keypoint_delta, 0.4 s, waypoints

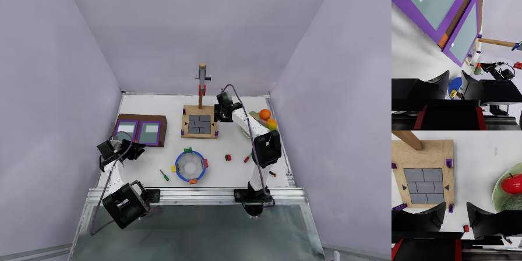R 176 838 562, 1 84 54, 100 1 -3, 60. L -292 852 374, 34 56 75, 35 -82 45, 35. Camera 973, 1 87 50, 100 -2 0

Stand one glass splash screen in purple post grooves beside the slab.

R500500500495500500504500500 L496524498492462515520464524
